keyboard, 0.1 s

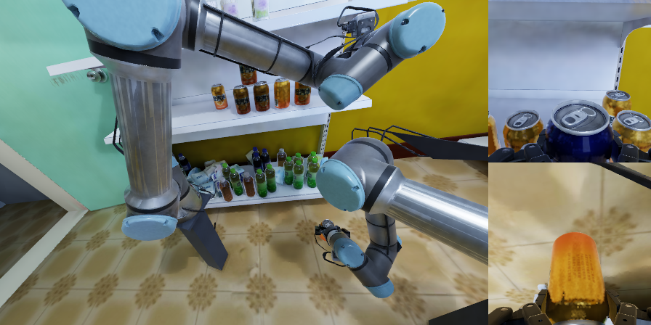R 282 822 441, 14 71 69, -98 0 20, 67. L 295 145 647, 2 33 94, 100 1 -3, 67. Camera 997, -11 61 79, 99 17 0

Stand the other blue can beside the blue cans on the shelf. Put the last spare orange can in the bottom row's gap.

R> x41 L> x41
